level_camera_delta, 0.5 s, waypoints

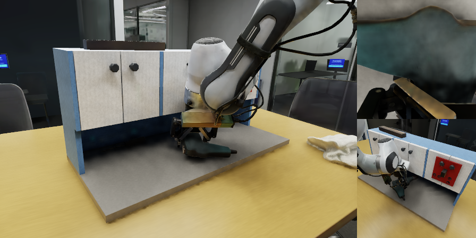R 52 322 703, -7 96 28, -99 -4 -13, 82. Camera 360, 1 31 95, 100 -3 0

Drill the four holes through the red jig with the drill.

R498500502501500500501
